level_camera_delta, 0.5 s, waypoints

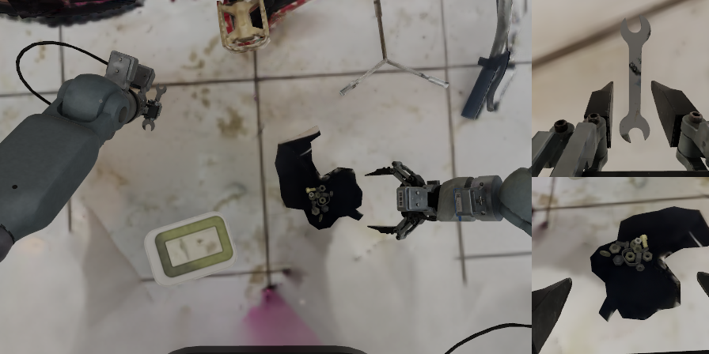R 211 883 -18, -71 71 -3, -4 0 100, 100. L -242 979 191, 6 98 19, 95 0 -32, 31. Camera 1001, 1 100 3, 100 -1 0

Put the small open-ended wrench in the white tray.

R500500500500500500501 L501512498500500500501
